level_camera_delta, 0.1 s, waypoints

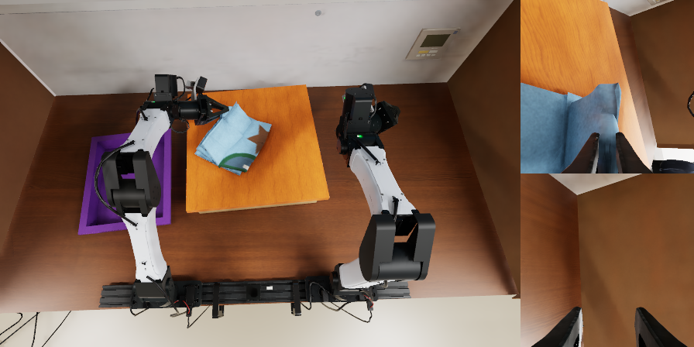R 347 640 470, 79 31 53, 41 -91 -8, 34. L -123 735 559, 90 34 26, 40 -89 -23, 12. Camera 918, -1 91 42, 100 1 0

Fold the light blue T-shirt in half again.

R500500499500500500501 L500498500499501500488
